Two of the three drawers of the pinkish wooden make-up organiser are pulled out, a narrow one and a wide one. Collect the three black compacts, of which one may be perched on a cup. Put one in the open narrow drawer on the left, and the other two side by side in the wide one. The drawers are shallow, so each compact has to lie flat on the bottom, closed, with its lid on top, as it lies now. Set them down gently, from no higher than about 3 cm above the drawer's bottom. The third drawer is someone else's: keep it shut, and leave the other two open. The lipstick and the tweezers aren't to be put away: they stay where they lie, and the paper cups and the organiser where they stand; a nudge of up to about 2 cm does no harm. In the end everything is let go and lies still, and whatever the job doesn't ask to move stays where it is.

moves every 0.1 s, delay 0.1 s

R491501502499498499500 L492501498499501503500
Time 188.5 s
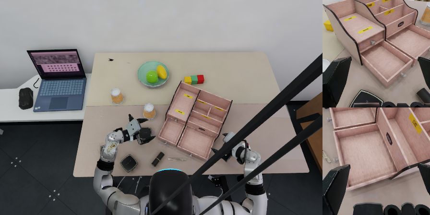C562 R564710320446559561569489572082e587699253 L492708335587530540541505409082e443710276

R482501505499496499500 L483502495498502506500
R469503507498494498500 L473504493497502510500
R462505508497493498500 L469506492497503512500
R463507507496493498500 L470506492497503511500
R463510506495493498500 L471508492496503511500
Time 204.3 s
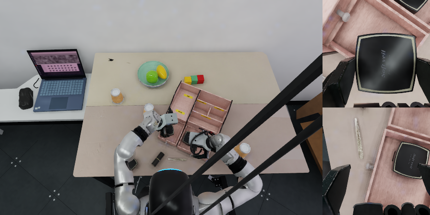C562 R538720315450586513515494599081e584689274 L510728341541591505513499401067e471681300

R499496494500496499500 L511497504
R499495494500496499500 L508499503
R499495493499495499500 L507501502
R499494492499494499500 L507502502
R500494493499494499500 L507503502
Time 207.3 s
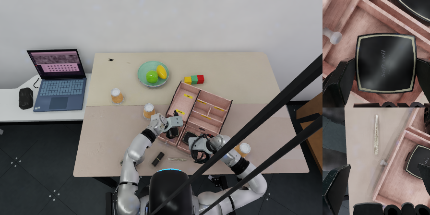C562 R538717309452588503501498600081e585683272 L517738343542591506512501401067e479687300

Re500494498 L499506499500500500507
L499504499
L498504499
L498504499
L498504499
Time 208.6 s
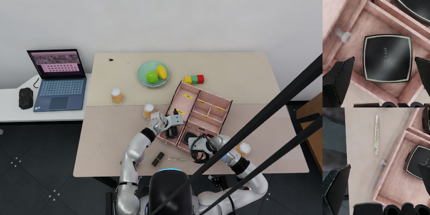C562 R538717309452588502501498600081e585682272 L516733344541591508512504401074e477685300

L472484494498493497508
L467489492499492496505
R494500500500498500500 L470494489499494496500
R488500500501497500500 L470495489499494496500
R484501499501495499500 L467495491500493496500
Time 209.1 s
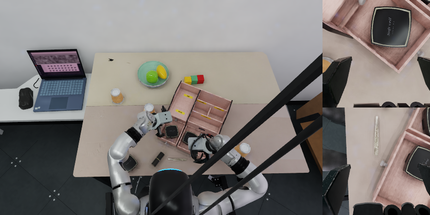C562 R536717309452588502500497600081e585682273 L502726343541590513523504403081e462681298

R489503498500497498500 L478496492499495496500
R483503499500495498500 L478496493499495496500
R474504498501492498500 L474496493500494496500
R467504498501490497500 L464496494500492496500
R478505498500494497500 L477497494500495496500
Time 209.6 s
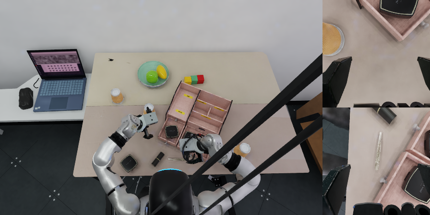C562 R527717308452588498490497599081e581685280 L486724340542589519534504406081e450680292

R477506498500494496500 L478497494500496496500
R471507498501492497500 L472496494500494495500
R463506498502489497500 L464496494500492495500
R476506500501493497500 L477497495500495496500
R476506501502493497500 L477497496501496496500
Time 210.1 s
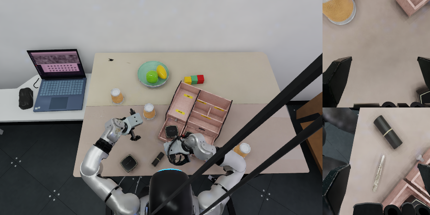C562 R514719305455589491476497597081e571687291 L472723338542587525544504410081e441679284

R471507500502492497500 L471497495501494496500
R463507499502490497500 L462496495501492496500
R475506501502494497500 L474496497501494496500
R475506502502493497500 L474497497501494496500e492505488
R469506502503491498500 L469497496501493496500e492505487
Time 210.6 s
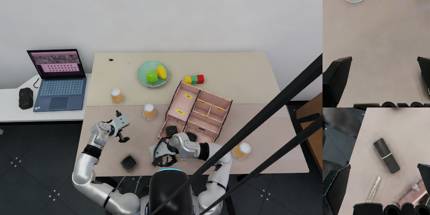C562 R501721304460590486464498593081e559688298 L459722335543586529551503414081e436679277

R462507500503489498500 L459494497502491497500
R474505502503493498500 L470492499502493497500
R473506502503492498500 L470495498502493497500
R467506501503490498500 L465497496501492497500
R460508499503487498500 L458496495501491497500
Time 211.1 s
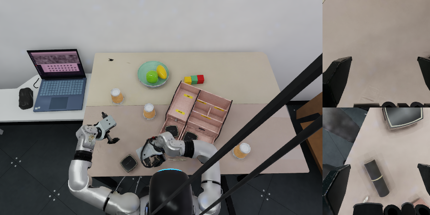C562 R487725303464591482452498588081e546688301 L445721333543583534559502420081e433679273

R476505502503493498500 L472497497501494498500
R479506502503493498500 L478498498501495499500
R477505501503492499500 L483499497500496499500
R474505500503491499500 L482500497500495499500
R479504502503493499500 L485500497500496499500
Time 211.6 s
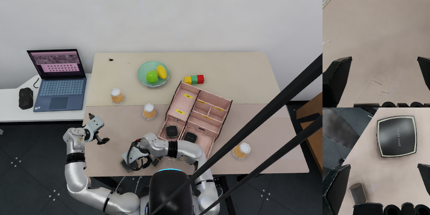C562 R475728301468592478440498580081e532688300 L435719332542582539565502424081e433679272

R483504501503494499500 L487501497500497499500
R490502501503496499500 L491501497
R492501501502497499500 L495502498
R491501500502496499500 L498502498
R490501499502496499500e487492496 L498502498
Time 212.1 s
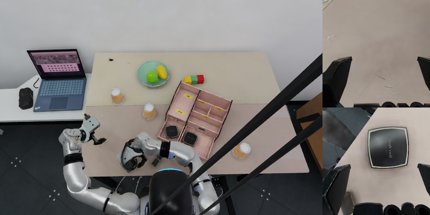C562 R469730302470592477436498577081e526688298 L432718332542581540567502425081e433680272

R491501500503496499500e488492496 L498503498
R491502497501496499500 L498502498
R490503495501496499500 L498502499
R493501498501497499500 L498502499
R496500499 L498502499
